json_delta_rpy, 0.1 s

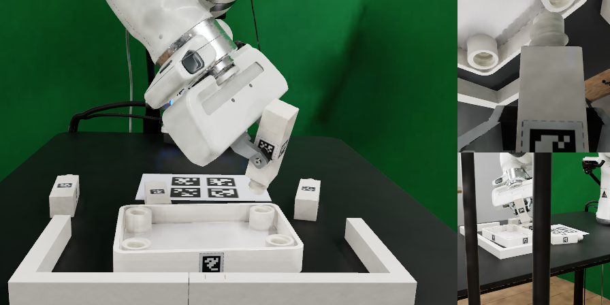R 531 28 126, 18 62 -76, -78 57 28, 31. Camera 1151 -107 276, -96 14 -24, 13 99 3

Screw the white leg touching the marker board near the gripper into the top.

{"arm": {"position": {"x": 5.2, "y": 0.4, "z": 1.7}, "rotation": {"roll": 1.2, "pitch": -3.8, "yaw": 0.4}, "grip": 0.31}}
